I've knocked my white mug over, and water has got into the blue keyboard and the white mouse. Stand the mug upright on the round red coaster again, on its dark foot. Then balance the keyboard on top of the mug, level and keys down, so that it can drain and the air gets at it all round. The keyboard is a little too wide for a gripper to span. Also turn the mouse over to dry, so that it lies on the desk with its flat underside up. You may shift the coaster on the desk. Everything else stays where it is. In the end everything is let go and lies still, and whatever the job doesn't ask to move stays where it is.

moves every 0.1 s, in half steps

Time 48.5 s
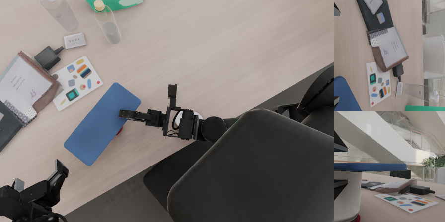C581 R460682277401499515499600502043e597655263 L408661237461558572589502546106e486650148

hold
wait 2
R528500496
R555500491
R571502489
R573498488
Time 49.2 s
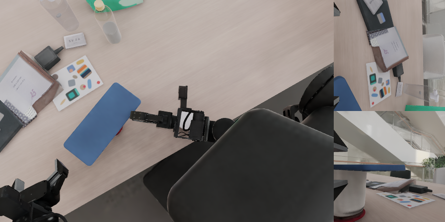C581 R471682275401499515499600503044e606652263 L408661237461558572589502546106e486650148

R564498489
R561486489
R560478491
R556478490
R532488494e529480489
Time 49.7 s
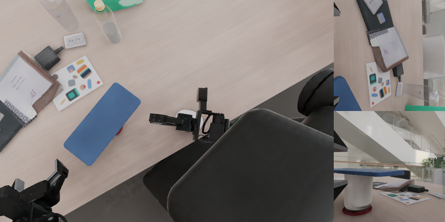C581 R485678273401499515499600503044e618644264 L408661237461558572589502546106e486650148

R529460495e536472490
R541424496
R529446495
R510484497
hold
